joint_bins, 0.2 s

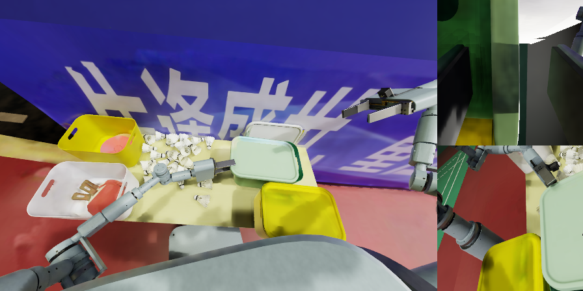R joints 156 -32 -89 -51 121 134 -36, 427 -564 508, -8 95 -31, 77 -14 -62, 88. L joints -118 -91 144 -75 -111 35 15, 442 -167 209, 6 -100 1, 1 1 100, 42. Base. Head -11 58. Camera 170 -13 850, 51 -15 -85, -18 -98 6

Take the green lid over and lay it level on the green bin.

128 128 128 128 128 128 128 255 128 128 128 128 128 128 128 127 128 128 128 128 128
